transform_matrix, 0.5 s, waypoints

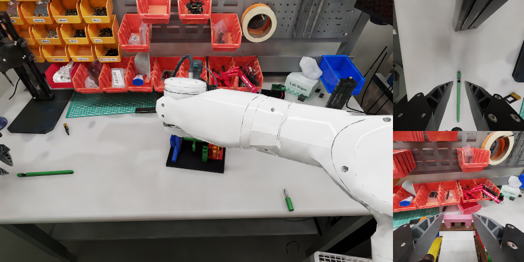R 660 90 225, 87 -2 -50, -3 -100 -2, 56. L 420 650 62, 17 3 -98, 97 18 18, 23. Camera 85 38 672, 67 7 -74, 10 -99 0
right matrix: 0.495 -0.034 0.868 0.660 -0.036 -0.999 -0.019 0.090 0.868 -0.022 -0.495 0.225; gripper: 0.056
left matrix: -0.185 0.967 0.174 0.420 0.983 0.182 0.033 0.650 0.000 0.178 -0.984 0.062; gripper: 0.023

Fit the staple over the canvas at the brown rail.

right matrix: 0.496 -0.033 0.868 0.661 -0.034 -0.999 -0.019 0.090 0.868 -0.021 -0.496 0.225; gripper: 0.068
left matrix: -0.187 0.967 0.174 0.420 0.982 0.184 0.033 0.650 0.000 0.177 -0.984 0.062; gripper: 0.022
